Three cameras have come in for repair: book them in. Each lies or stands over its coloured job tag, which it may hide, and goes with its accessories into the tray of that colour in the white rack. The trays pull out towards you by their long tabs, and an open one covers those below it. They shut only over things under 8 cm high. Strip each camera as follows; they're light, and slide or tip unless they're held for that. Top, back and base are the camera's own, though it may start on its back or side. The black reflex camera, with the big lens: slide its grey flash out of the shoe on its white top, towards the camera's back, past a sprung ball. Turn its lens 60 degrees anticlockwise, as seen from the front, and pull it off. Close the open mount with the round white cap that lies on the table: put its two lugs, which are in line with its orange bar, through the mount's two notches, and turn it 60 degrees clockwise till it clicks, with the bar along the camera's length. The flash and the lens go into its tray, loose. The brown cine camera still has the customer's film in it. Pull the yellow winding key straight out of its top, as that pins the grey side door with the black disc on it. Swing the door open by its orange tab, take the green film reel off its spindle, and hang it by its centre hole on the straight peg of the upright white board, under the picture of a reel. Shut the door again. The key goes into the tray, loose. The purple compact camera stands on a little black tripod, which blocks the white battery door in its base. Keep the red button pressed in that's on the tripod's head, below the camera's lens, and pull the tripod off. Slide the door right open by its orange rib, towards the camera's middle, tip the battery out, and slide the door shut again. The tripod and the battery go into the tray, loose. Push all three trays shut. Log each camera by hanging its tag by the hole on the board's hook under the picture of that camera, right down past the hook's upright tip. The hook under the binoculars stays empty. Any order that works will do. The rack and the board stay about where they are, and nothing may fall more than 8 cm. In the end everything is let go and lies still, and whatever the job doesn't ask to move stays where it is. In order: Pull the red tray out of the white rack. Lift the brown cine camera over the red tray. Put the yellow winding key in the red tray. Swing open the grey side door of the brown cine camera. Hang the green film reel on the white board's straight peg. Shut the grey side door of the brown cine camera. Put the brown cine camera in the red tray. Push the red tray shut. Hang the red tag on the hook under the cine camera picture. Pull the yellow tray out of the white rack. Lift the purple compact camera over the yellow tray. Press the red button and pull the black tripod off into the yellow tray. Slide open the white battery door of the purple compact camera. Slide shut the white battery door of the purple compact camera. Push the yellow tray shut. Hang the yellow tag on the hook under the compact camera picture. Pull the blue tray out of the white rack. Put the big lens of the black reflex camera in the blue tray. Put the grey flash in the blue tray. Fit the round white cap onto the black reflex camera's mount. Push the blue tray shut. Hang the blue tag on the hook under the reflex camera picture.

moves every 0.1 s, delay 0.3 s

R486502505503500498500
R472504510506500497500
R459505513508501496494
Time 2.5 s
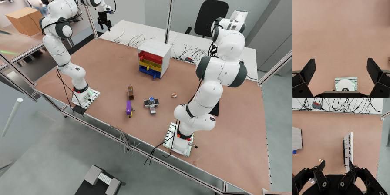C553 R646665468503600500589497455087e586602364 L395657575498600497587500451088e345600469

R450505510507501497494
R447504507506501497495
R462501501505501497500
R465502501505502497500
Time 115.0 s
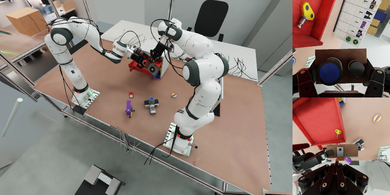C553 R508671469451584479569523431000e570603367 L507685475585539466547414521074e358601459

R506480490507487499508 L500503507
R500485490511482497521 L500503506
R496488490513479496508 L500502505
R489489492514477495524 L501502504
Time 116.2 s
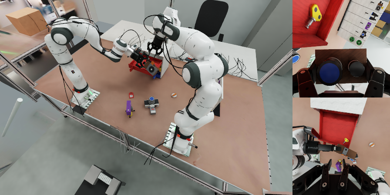C553 R507659474469595495593530478056e568602365 L504687477580545461557422526074e358601460

R477506511511474491513 L489485519480502518490
R478507510510474490518 L488486521480502519490
R479508509509474490507 L489487522480502520490
R482508507508475489506 L490488522480503520490
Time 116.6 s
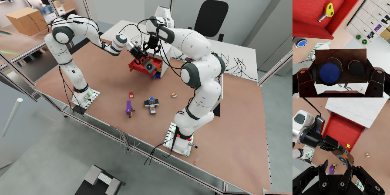C553 R503660478477597502597523501075e566603366 L500684481571550451569438536073e357601462

R485508505507476490500 L493489521482503518490
R488507502505481492500 L498492517485502514490
R491506500503484493500 L500494514487502513490
R494505498502486494500 L501495511489502512490
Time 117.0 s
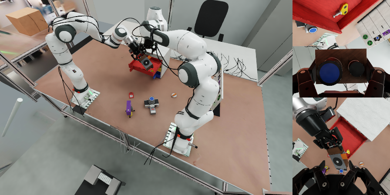C553 R498662481487599510596511525088e563604369 L493679487560553440580460544073e358602466

R495505497501488495500 L501495510490502511490
R495505497500489496500 L502495510491502510490
R495505496500491496500 L503496508492502508490
R495504496499493497500 L502496508492502508490
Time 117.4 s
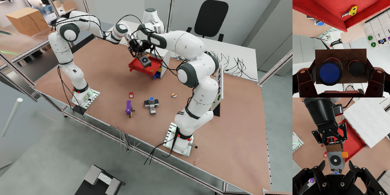C553 R496663483492599514593502538088e562604370 L489677491552552433585476547073e360604471

R495504495499494498500 L502496508492502509490
R495503495498495499500 L501496508491502510490
R496503495498496499500 L503497508493502508490
R496503494498496499500 L505499506495501505490
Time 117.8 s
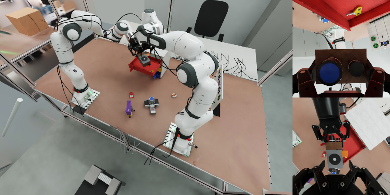C553 R496664483494599515591499542088e562604370 L488676493547551428587487547073e363606475

R497503495498497499500 L506500504497501503490
R498502496498498499500 L506500502498501503490
R501501497 L505499501498501503490
R502499498 L505499501498501502490
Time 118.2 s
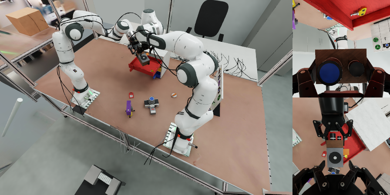C553 R495664483494599515590499545088e561604370 L487675494544550425588493547073e364607478

R502498499 L505500501
L505501501
L503502500
L502501499
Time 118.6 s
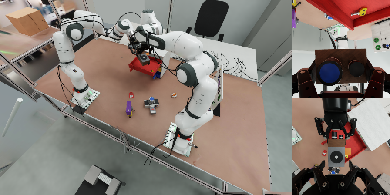C553 R495665482495599514589499546088e561605370 L487675495543550425588495546073e365607479

hold
L500499498
L499498499
hold
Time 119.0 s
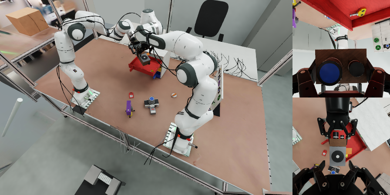C553 R495664482495599513589499546088e561605370 L488675495542549424589496546073e366608480

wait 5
R499511501
R499519502
R499524503501501500500
R499526503
R500524502
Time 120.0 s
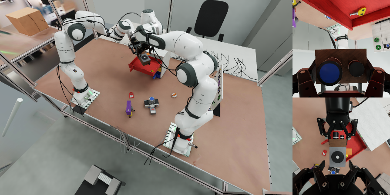C553 R495665482495599513589499546088e561605371 L489675495542549424589495546073e366608480

R501520501 L499501499
R502516501 L499502499
R502513500 L499502499
R502510500 L499502499
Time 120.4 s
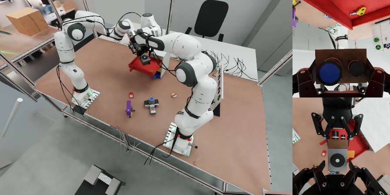C553 R494671483495599512589499546088e561605372 L489674495542549424589495546073e366608480

R502510500
R501511500
R501510500
R501509500
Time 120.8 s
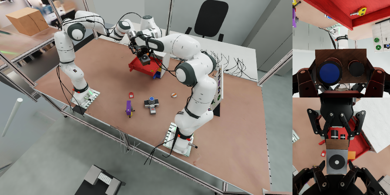C553 R494674483495599512589499546088e561605372 L488675495542549424589496546073e366608480

R502507500
R502505500
R502505500
R502504500
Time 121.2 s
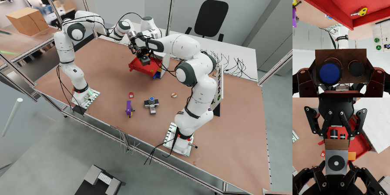C553 R494676484495599512589499546088e561606372 L488675495542549424589496546073e366608480

R502504499
R502502498
R502499497
R502497497
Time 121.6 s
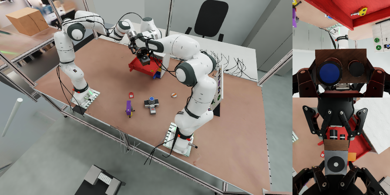C553 R494677484495599513589499546088e561606372 L488675495542549424589496546073e366608480

R502496497500501500460
R501497497500501500460
R501499498500500500460
R502501499499500500460
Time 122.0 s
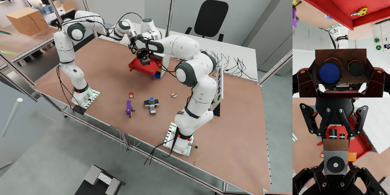C553 R495678484495599514589498545087e561605372 L488675495542549424589496546073e366608480

R502501499499500500460
R502501499499500500460
hold
hold
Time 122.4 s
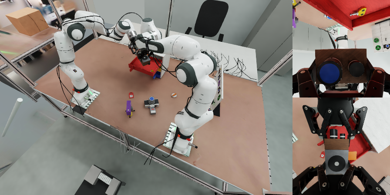C553 R494677484495599514589498545073e561605371 L488675495542550424589495546073e366608480

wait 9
L499500500500500500515
L499500500500500500515
L499499500500500500515
L499499501500500500510
R493495504 L500499501
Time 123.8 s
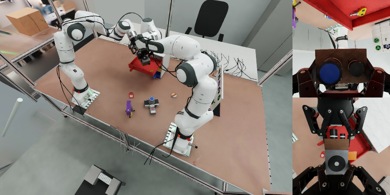C553 R495677484495599514589498545073e561605371 L488675495542550424589495546076e366608480

R491494504
R491494504
R492494504
R492494503
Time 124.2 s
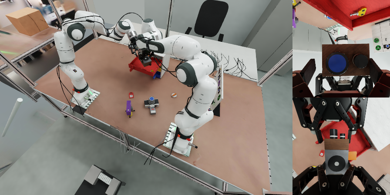C553 R497679483496599512590498544073e561605371 L488675495542550424589495546088e366608480

R493496502
R494497501
R496499501 L494493511
R498500501 L488485523
L488485524
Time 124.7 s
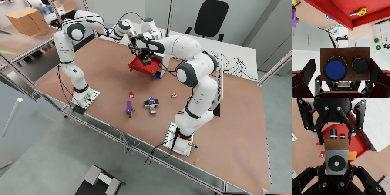C553 R496677483495599514589498545073e561605371 L488675495542550424589495546088e366608480

R500502501 L485481531
R500502501 L484481533
R500502501 L488486526
R499508511497497498490 L482490526506500503500
